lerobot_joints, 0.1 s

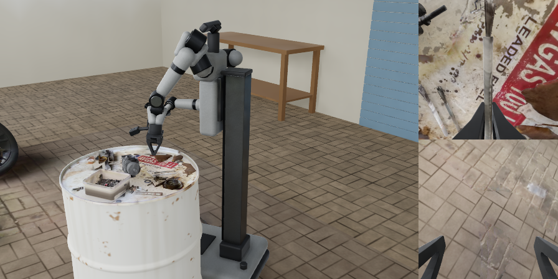R joints 6 15 1 -97 -1 41 1, 579 -295 -87, 71 -17 -68, -1 -97 24, 89. L joints -62 119 -103 -114 91 29 5, 111 463 67, 8 6 -100, 40 -92 -3, 7. Torso joints 680. Base. Camera -846 2034 794, 38 -86 -34, -91 -40 0
{"right_j1.pos": 6.5, "right_j2.pos": 14.9, "right_j3.pos": 0.7, "right_j4.pos": -97.0, "right_j5.pos": -0.6, "right_j6.pos": 40.9, "right_j7.pos": 1.1, "right_grip.pos": 99, "left_j1.pos": -61.8, "left_j2.pos": 118.9, "left_j3.pos": -102.5, "left_j4.pos": -114.2, "left_j5.pos": 91.1, "left_j6.pos": 29.2, "left_j7.pos": 4.7, "left_grip.pos": 7, "t1.pos": 680.0, "forward.pos": 0.0, "left.pos": 0.0, "turn_left.pos": 0.0}

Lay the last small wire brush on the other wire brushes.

{"right_j1.pos": 6.5, "right_j2.pos": 14.9, "right_j3.pos": 0.7, "right_j4.pos": -97.0, "right_j5.pos": -0.6, "right_j6.pos": 40.9, "right_j7.pos": 1.1, "right_grip.pos": 99, "left_j1.pos": -61.0, "left_j2.pos": 119.6, "left_j3.pos": -105.1, "left_j4.pos": -113.7, "left_j5.pos": 93.8, "left_j6.pos": 25.3, "left_j7.pos": 4.8, "left_grip.pos": 0, "t1.pos": 680.0, "forward.pos": 0.0, "left.pos": 0.0, "turn_left.pos": 0.0}
